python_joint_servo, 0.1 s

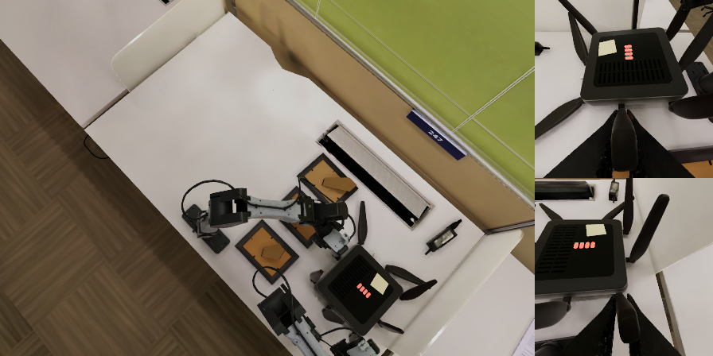R joints -96 60 44 -71 -45 -89, 104 -392 132, 70 -11 -71, -12 -99 3, 16. L joints -42 108 74 -22 38 40, 269 -151 106, -8 -76 -65, -100 9 2, 14. Camera 38 -50 1384, 18 18 -97, 71 -70 0
right.servo_j([-1.676, 1.045, 0.763, -1.239, -0.779, -1.559])
right.gripper.move(0.016)
left.servo_j([-0.729, 1.877, 1.296, -0.380, 0.663, 0.697])
left.gripper.move(0.014)

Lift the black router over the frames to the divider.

right.servo_j([-1.750, 1.134, 0.709, -1.236, -0.832, -1.719])
right.gripper.move(0.000)
left.servo_j([-0.756, 1.843, 1.241, -0.325, 0.581, 0.693])
left.gripper.move(0.000)
